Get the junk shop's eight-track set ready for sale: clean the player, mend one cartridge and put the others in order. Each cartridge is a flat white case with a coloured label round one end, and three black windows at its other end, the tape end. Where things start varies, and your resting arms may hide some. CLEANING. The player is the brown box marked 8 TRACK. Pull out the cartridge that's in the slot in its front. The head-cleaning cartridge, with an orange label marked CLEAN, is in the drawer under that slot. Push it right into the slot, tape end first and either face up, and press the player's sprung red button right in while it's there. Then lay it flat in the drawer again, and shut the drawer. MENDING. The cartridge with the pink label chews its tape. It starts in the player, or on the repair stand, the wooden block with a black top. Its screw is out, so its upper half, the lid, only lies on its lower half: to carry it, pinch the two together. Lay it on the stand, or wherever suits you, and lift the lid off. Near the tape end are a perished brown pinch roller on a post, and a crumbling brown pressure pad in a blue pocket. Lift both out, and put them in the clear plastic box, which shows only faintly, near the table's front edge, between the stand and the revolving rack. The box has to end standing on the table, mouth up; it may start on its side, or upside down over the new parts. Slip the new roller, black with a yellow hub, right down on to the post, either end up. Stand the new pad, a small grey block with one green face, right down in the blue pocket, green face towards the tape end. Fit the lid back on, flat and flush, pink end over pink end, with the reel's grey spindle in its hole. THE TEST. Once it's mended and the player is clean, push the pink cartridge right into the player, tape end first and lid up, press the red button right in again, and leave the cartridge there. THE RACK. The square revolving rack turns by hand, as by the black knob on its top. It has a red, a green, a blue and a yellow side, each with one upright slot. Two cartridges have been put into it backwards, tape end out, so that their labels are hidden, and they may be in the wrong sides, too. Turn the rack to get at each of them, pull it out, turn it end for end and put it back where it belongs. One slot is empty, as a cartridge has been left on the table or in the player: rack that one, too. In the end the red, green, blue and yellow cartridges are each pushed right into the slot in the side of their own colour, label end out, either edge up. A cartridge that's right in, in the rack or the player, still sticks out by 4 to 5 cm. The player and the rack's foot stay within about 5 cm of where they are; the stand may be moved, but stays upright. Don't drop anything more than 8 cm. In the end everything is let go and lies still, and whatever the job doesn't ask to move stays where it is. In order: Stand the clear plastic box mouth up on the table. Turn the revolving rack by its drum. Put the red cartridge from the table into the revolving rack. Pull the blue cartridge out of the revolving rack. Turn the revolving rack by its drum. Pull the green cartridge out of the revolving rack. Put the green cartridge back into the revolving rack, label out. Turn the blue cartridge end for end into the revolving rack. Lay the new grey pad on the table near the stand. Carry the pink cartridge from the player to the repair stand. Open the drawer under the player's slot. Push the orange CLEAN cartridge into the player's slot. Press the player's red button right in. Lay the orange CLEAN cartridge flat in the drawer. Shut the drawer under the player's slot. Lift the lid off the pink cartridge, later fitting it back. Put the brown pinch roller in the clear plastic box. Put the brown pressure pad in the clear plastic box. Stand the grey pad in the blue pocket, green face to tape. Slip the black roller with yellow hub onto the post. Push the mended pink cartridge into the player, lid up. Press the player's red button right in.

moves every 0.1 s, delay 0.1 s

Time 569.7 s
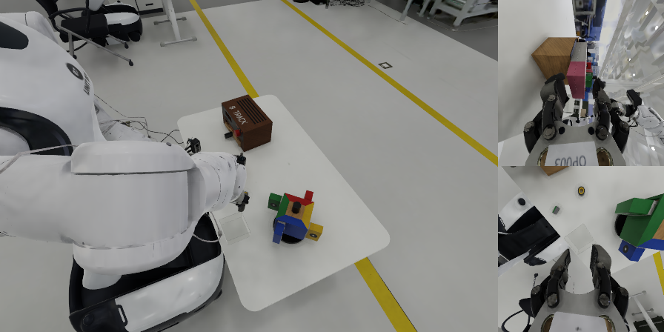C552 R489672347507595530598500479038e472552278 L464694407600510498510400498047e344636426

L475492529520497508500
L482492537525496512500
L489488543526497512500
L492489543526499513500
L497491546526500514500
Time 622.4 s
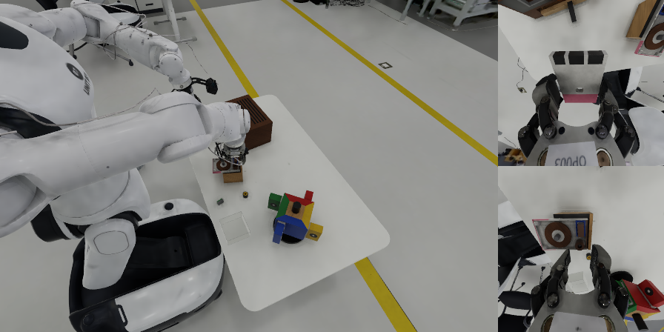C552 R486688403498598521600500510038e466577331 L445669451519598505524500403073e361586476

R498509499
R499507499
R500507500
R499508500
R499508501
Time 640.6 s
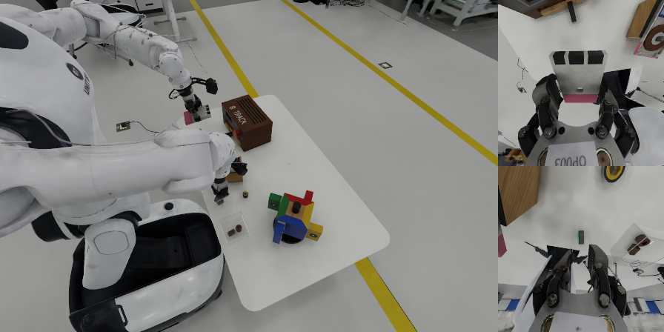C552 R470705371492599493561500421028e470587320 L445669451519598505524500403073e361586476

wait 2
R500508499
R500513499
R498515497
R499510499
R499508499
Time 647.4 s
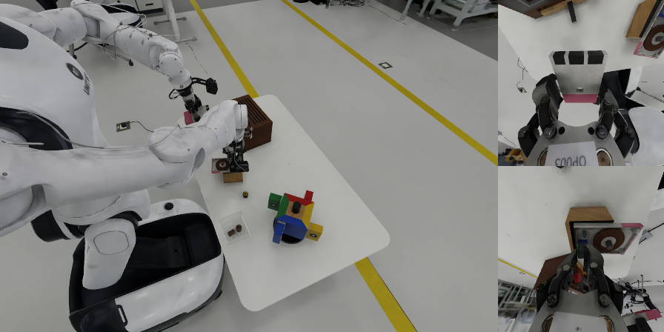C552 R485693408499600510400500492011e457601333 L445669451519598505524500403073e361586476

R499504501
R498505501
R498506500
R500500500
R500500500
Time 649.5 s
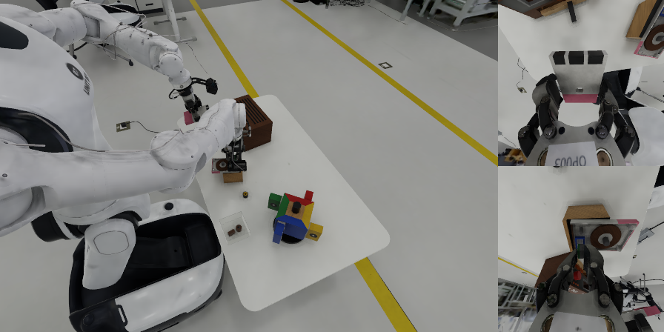C552 R485691408500599510400501494011e459602330 L445669451519598505524500403073e361586476

hold
R500502499502500500500
R500504499503501500500
R501507498
R500508499
R500506500
R499505501
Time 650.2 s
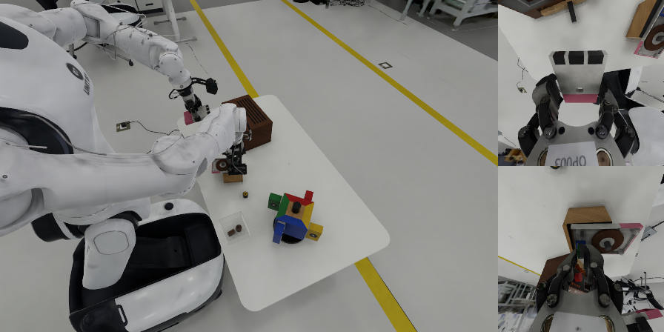C552 R485693407501599513400501496011e459603329 L445669451519598505524500403073e361586476

R499504502
R500500500
R500500500
hold
hold
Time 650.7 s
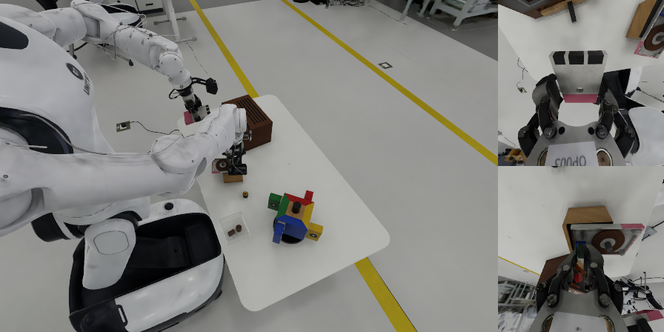C552 R485694407501599513400501495011e459603329 L445669451519598505524500403073e361586476

hold
hold
R500497500
R499494500
R500492500500500499500
R501492500
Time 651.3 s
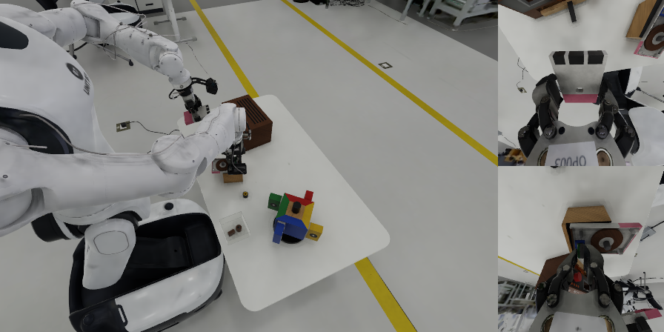C552 R485692407501599513400501495011e459603329 L445669451519598505524500403073e361586476

R501495500
R501498501
hold
hold
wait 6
R500502500501500500500
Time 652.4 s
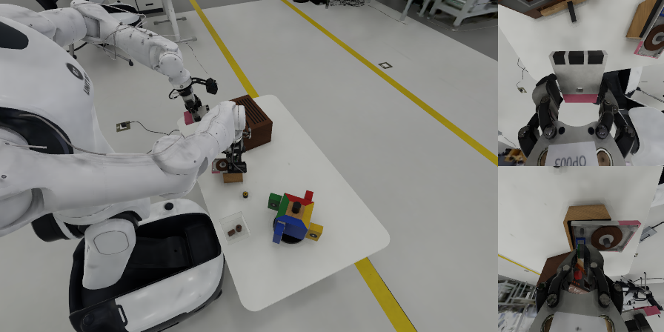C552 R485691407501599513400502495011e460602328 L445669451519598505524500403073e361586476

R500505500
R500507499
R500508498
R499507499
R499506499
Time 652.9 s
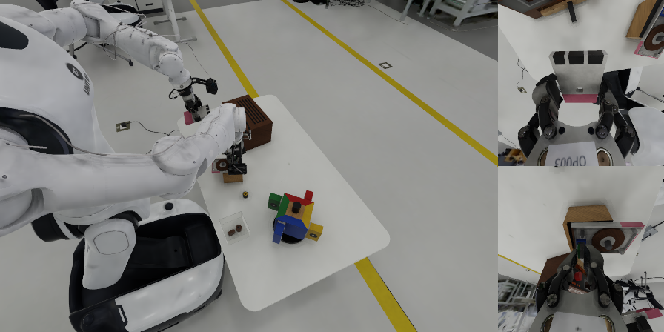C552 R485693408501599514400502495011e459603328 L445669451519598505524500403073e361586476

R499505499
R499505500
R500500500
R500500500
hold
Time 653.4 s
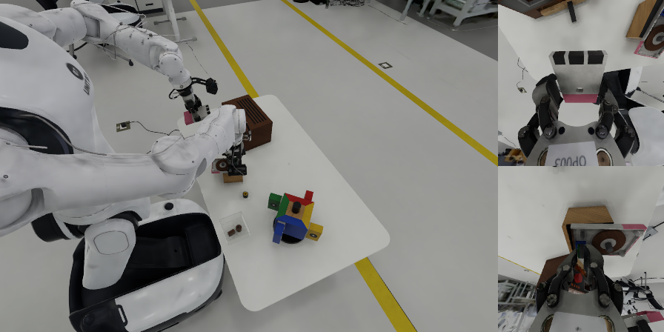C552 R485694408501599514400502495011e459603329 L445669451519598505524500403073e361586476

hold
hold
hold
R499501501
R499502501
R499503500
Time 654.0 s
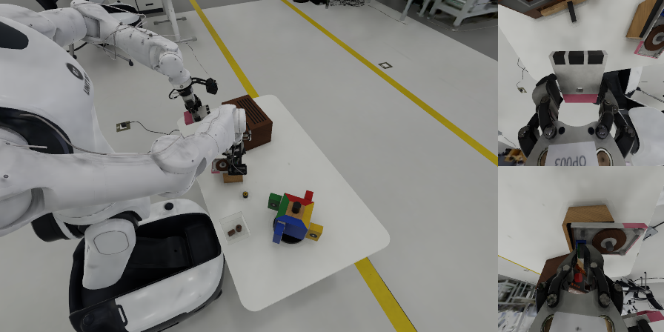C552 R485694408501599514400502495011e458603329 L445669451519598505524500403073e361586476

R500504500
R500504500
R499504500
R499503500
R500500500
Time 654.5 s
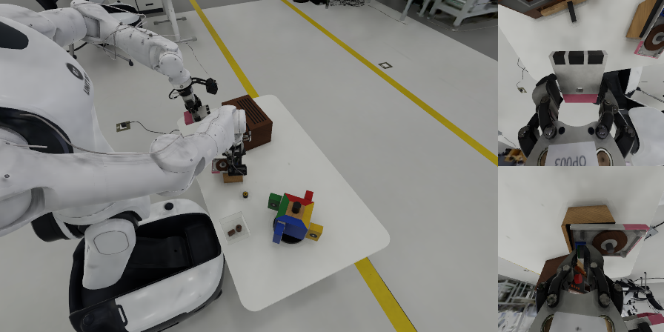C552 R485695408501599514400502495011e458604330 L445669451519598505524500403073e361586476

hold
hold
hold
R500500500500500500514
R500500500500500500513
R500500500500500500509
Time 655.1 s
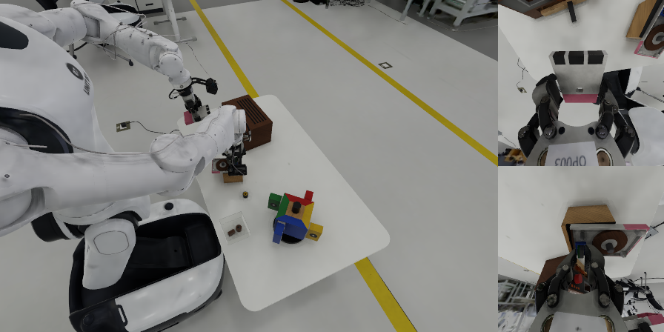C552 R485695408501599514400502495018e458603330 L445669451519598505524500403073e361586476

hold
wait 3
R501488498
R501476497
R510480484500503500506
R515492471500505500506
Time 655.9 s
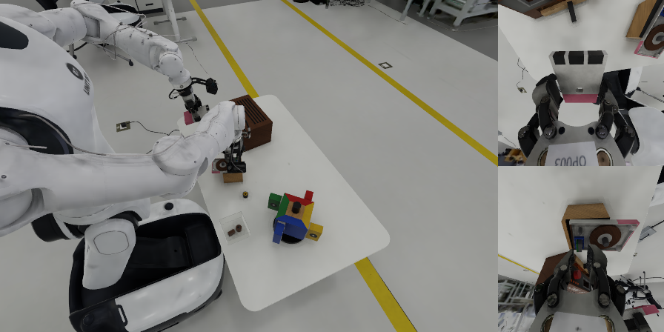C552 R485690407501599514400502495024e461602326 L445669451519598505524500403073e361586476

R518499462499506500500
R516503462499505501506
R515507463499505501506
R515510463498505501500e504509471
R509507477499503500500e500508482
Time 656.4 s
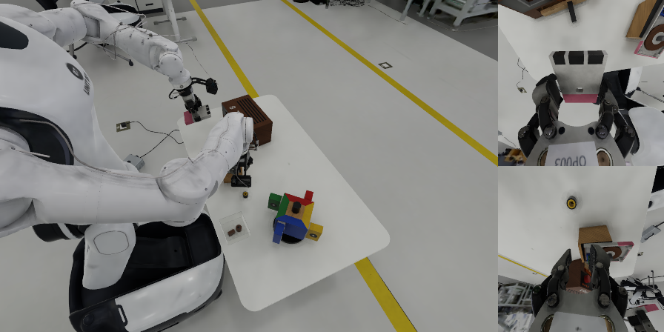C552 R492690391501599512400501503034e467603312 L445669451519598505524500403073e361586476

R505514484500504501500
R505519486500504501500
R507521483499504500500
R506517486
R504513489499502500500
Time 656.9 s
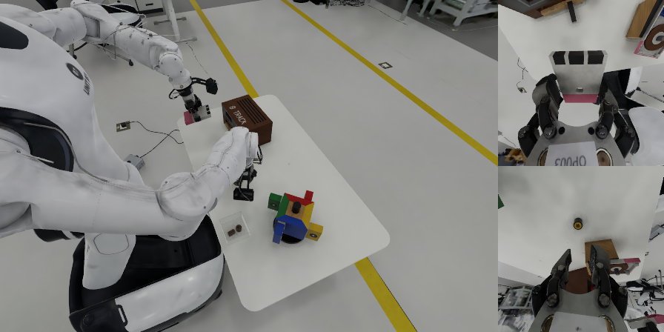C552 R495697383501599512400500509034e466606306 L445669451519598505524500403073e361586476

R503512492
R502511496
R501509498499501500500
R500508499
R500508499
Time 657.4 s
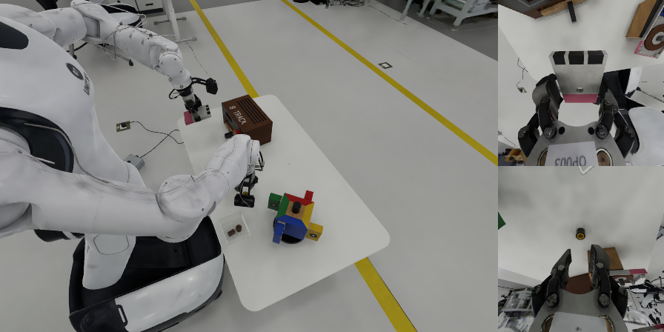C552 R496703380501599511401500511034e465608306 L445669451519598505524500403073e361586476

R500508499500501500500
R500507499
R500504500
hold
hold
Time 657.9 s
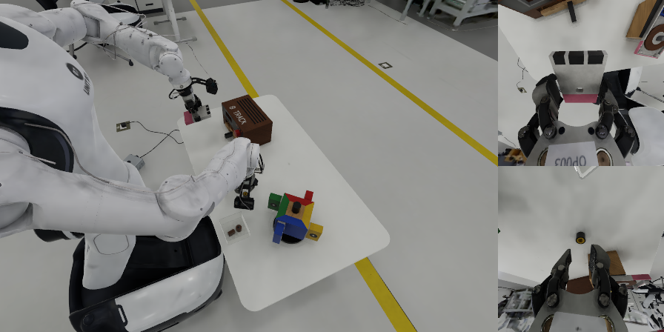C552 R496705379501599511401500512034e464609307 L445669451519598505524500403073e361586476

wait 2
R501508500
R500513500
R499514499
R499509500
R499507500
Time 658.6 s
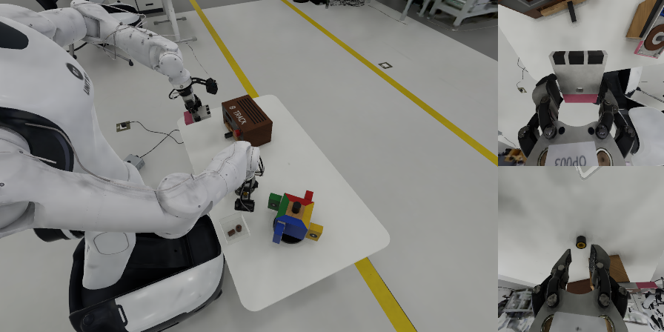C552 R496709380502599511401500512034e463611310 L445669451519598505524500403073e361586476

R499507501
R499508500
R499508500
R500508500
R500506500
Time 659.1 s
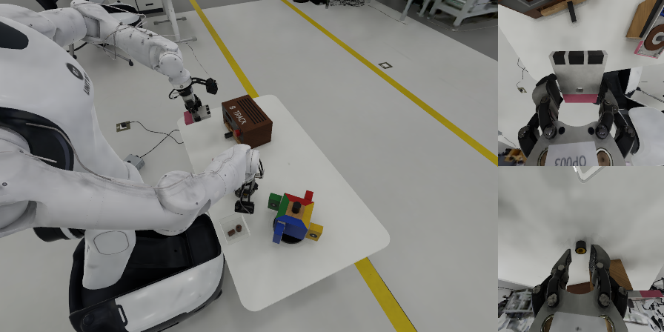C552 R496713380502599511401500512034e461612312 L445669451519598505524500403073e361586476

R499503500500501501495
R499501500500501501495
R500500501500500500490
R500500501500500500490
R500500500500500500490
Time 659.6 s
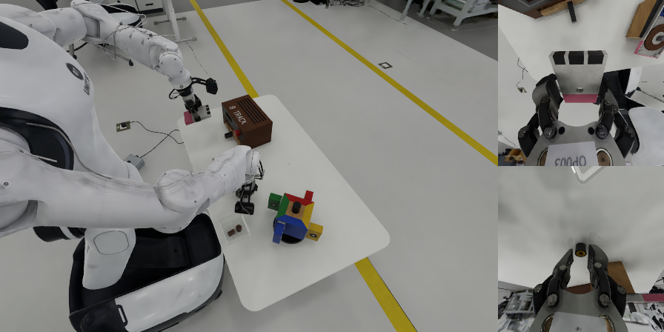C552 R496714380501599511401500513025e461612313 L445669451519598505524500403073e361586476

R500500500500500500490
R500500500500500500490
R500500500500500500495
R500500500500500500495
R500500500500500500495
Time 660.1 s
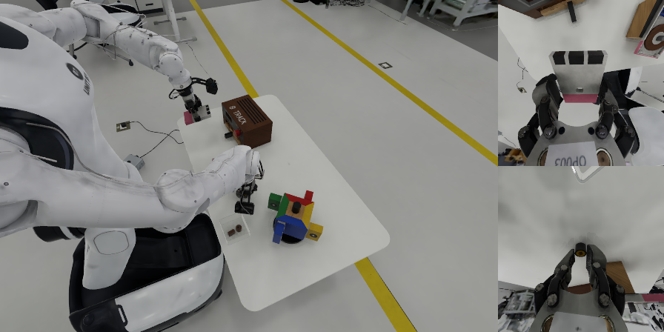C552 R496714380501599511401500513021e461612313 L445669451519598505524500403073e361586476

R500500500500500500505
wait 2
R500488500
R500476500
R499461508500497500500
R495454515500495500500
R491453527501494499500
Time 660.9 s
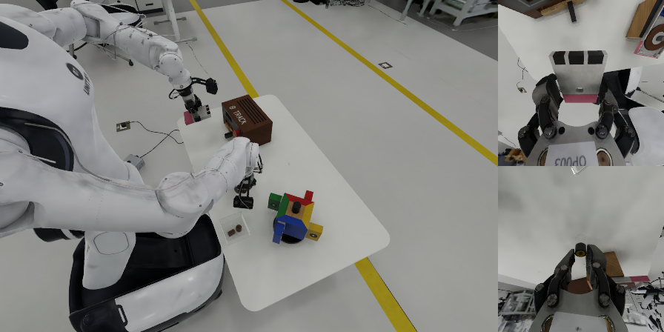C552 R494704381500600510400499510021e464609310 L445669451519598505524500403073e361586476

R488456531501494499500
R483463537501494500500
R480469541501493500500
R486486528501495500500
R494499514501497499500
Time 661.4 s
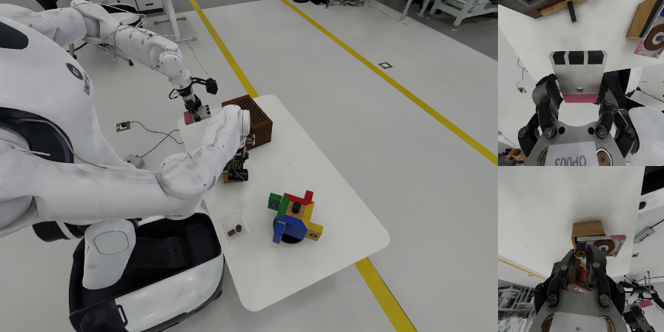C552 R486686398499599511400499498021e465603317 L445669451519598505524500403073e361586476

R499506504
R497506504499498500500
R497506505
R497506505500498500500
R498504503
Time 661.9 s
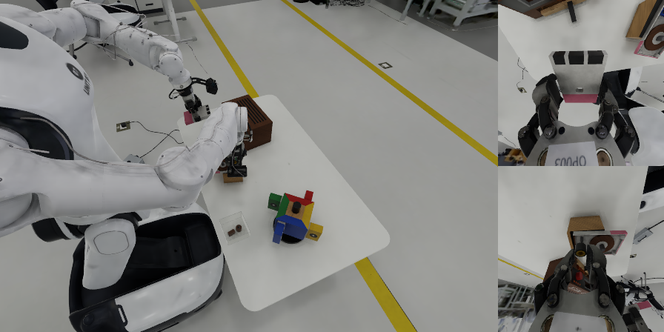C552 R485688400499599510400500496021e464603320 L445669451519598505524500403073e361586476

hold
hold
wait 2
R500503500
R500506500499500500500
R499505500
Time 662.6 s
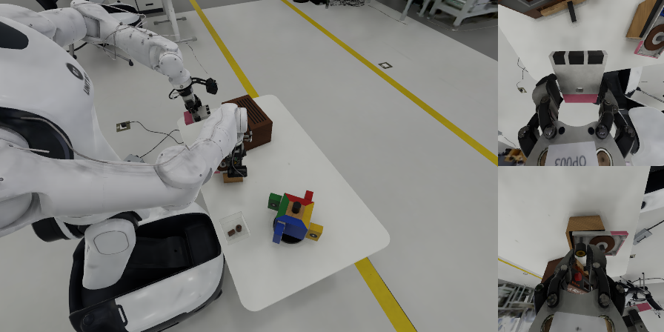C552 R485690401499599510400500495021e463603322 L445669451519598505524500403073e361586476

R499505501
R500506500
R500506499
R499507500
R499507500
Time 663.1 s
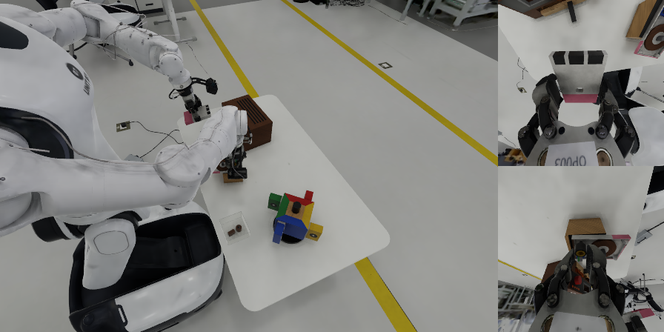C552 R485692401499600510400500495021e462604323 L445669451519598505524500403073e361586476

R499505500
R500504500
R500504500
R500505500
R500505500
